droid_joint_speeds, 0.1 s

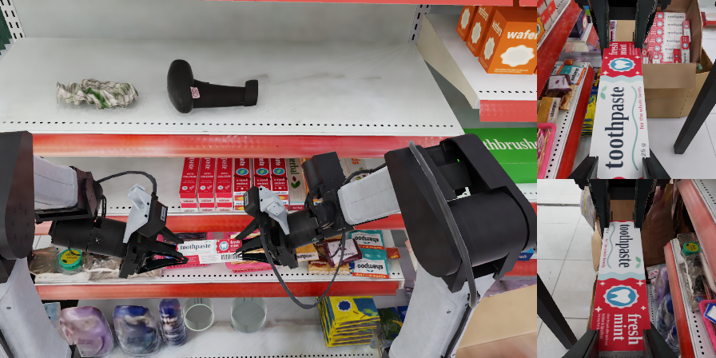R joints 17 95 41 -6 -63 -58, 254 2 89, -4 92 -40, 100 5 2, 23. L joints 5 97 46 -45 66 98, 250 100 86, 4 -91 -40, -100 -4 0, 23. Camera -223 -16 702, 72 -4 -69, -4 -100 2

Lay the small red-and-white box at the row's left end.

[0.00, 0.00, 0.01, -0.01, 0.00, 0.00, 0.81, 0.00, 0.00, 0.00, 0.00, 0.00, 0.00, 0.78]
